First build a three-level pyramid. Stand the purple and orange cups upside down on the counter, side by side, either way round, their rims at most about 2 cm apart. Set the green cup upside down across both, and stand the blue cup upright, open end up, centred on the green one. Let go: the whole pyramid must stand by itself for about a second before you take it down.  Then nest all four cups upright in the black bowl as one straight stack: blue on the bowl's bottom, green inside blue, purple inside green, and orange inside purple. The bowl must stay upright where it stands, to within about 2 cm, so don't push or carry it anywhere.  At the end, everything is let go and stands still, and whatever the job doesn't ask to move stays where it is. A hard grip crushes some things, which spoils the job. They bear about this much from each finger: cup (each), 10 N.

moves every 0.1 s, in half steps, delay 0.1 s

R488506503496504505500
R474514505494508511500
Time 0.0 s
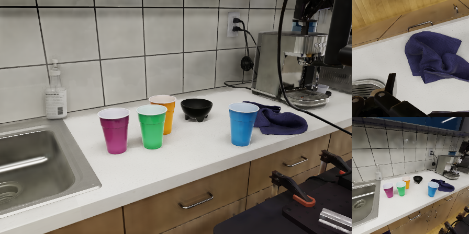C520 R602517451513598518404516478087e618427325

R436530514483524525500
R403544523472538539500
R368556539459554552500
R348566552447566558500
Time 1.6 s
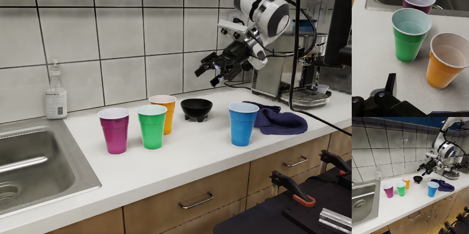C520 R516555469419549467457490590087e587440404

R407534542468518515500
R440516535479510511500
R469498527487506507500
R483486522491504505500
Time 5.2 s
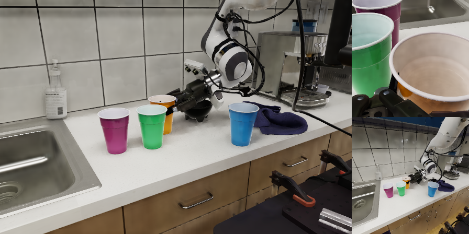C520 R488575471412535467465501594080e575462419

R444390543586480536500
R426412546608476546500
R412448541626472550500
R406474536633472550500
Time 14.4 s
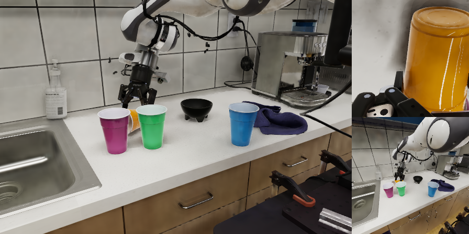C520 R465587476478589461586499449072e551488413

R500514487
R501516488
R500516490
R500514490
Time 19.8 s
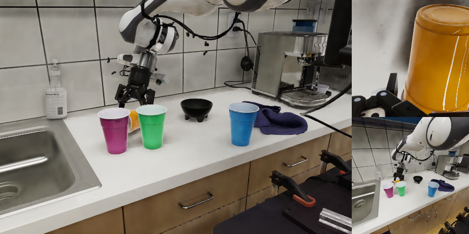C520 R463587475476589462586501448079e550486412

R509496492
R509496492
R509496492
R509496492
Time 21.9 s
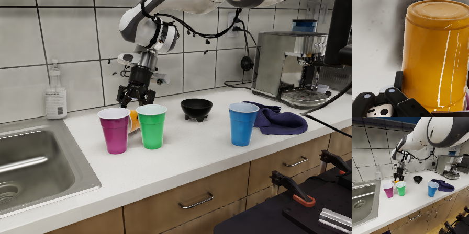C520 R464587472477589461585499448072e550484411

R495520506
R494520508
R495520509
R494518511
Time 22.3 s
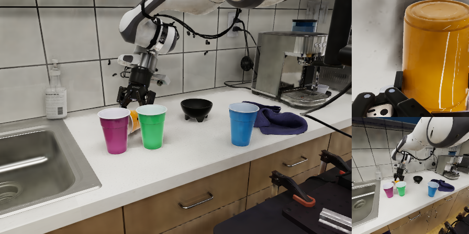C520 R465587472477589460585498448072e550484411

R494516511
R494516511
R493516509
R493516509
R493516509
R493514509
R493512509
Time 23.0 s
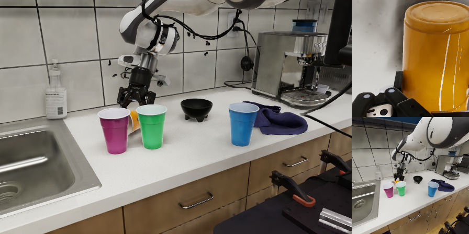C520 R465588472477589460585499448073e550485412

R494512508
R496510505
R499510502
R500508500
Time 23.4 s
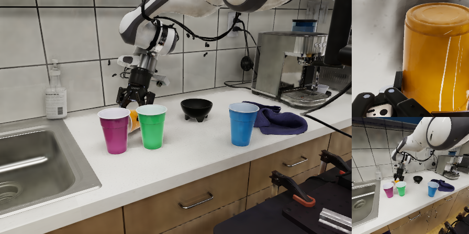C520 R464588473477589461585499448073e550486412

R500508500
R500508500
R502508501
R502508501
R502508501
R502508501
R502508501
R503508500
R503510500
R503512500
R503512500
R503514500
R502486501
R500460500
R496430505494512501500
R494400505485526503500
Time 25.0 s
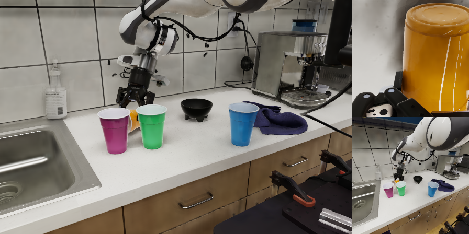C520 R463588474476589462585500447073e550486412

R488394509465564493500
R487394507447596484500
R485408503432616473500
R481422498425622467500
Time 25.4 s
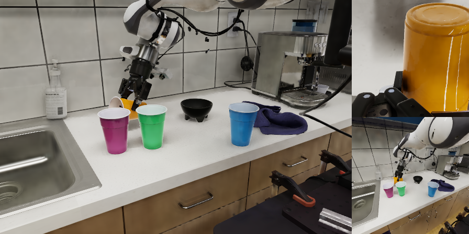C520 R461580478467586460562488423073e552485414

R475432493420624463500
R468440493415622462500
R466448491411620461500
R465452493407618460500
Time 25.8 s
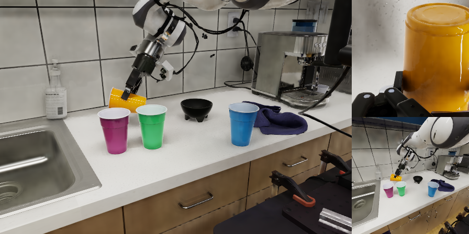C520 R458574480454577456499450414073e555485416

R465456496404616461500
R464458497403614462500
R460462499399612464500
R461466498396612465500
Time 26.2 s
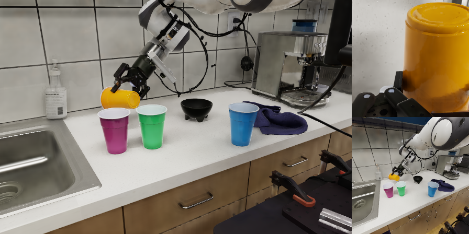C520 R453571481441567454445426462073e556487418

R461474495392610466500
R463478492389608470500
R462482491386604474500
R463484489382604479500
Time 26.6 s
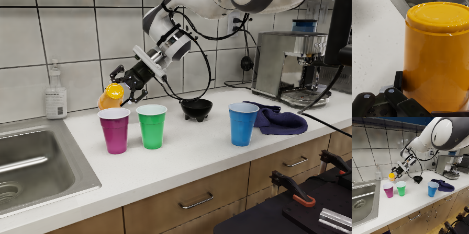C520 R446572483427555461432437537073e556487418

R461492488381602486500
R460500486382600495500
R461514482408588507500
R461526482432578516500
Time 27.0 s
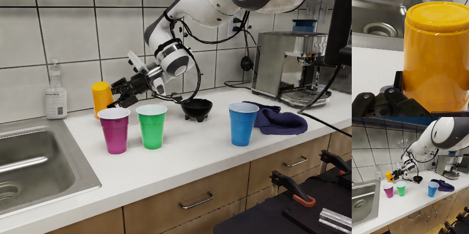C520 R439577484412541477466478591073e556488417

R474520482456556514500
R485512483473540512500
R495492491487522507500
R501476496495512506500
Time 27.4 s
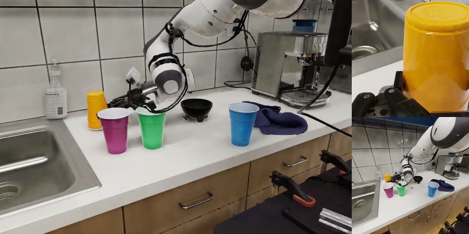C520 R434584483406533496495500600073e555489417

R502468497498504506500
R504466495
R502468491
R500468490
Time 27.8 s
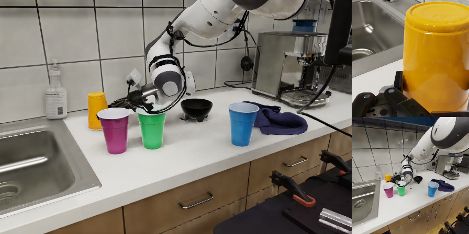C520 R434585484405532498499502600073e555489417

R500470487
R503476487
R505484486
R506492489
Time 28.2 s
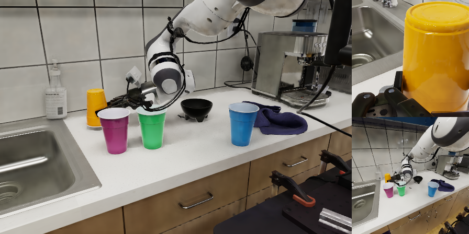C520 R434581483405531499499501600073e555487417

R505498494
R504502498
R503504502
R502504504
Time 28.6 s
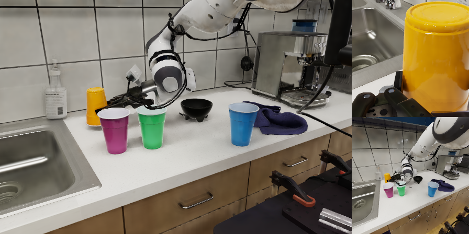C520 R434581482405531498498502600073e556485417

R499502504
R498502503
R496502502
R496502502
R496502502
R496502502
R496502502
R496506502498502499500
R496512502
R496518502497500498500
R496524502
R496526502
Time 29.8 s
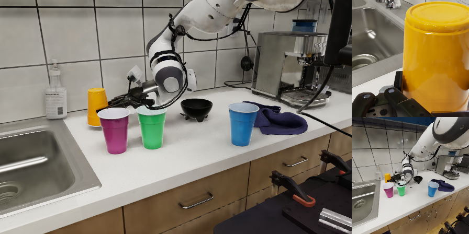C520 R435581482405531498499502600073e556485417

R493528502
R493524502
R492522504
R492520504
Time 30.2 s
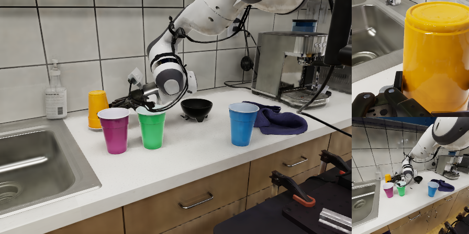C520 R435583482405531498499503600073e556487417

R491518505
R491518505
R489518504
R490516503498500499514
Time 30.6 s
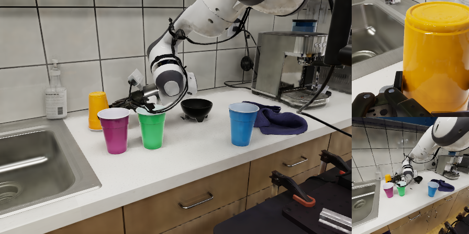C520 R435584482405531498499503600073e556487417

R490516503498500499514
R490514503498500499512
R492512504
R492512504
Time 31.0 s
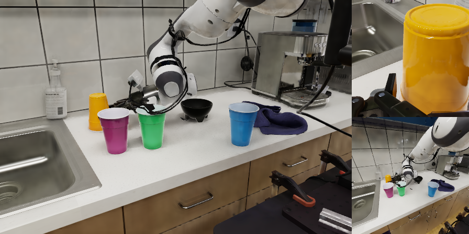C520 R435585482405531498499503600087e555488417

R492510504
R492510504
R493510502
R496506502
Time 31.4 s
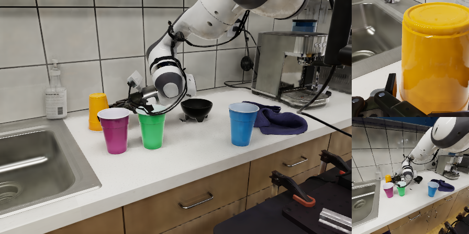C520 R434586482405531498499503600087e555489417

R499504502
hold
hold
hold
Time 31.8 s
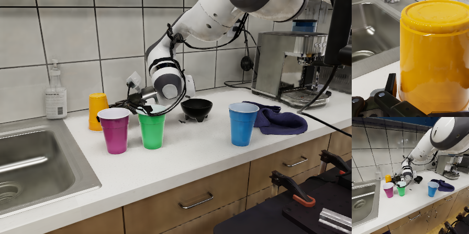C520 R434586482405531498499504600087e555491417

hold
hold
R518494499
R534486499
R575468498
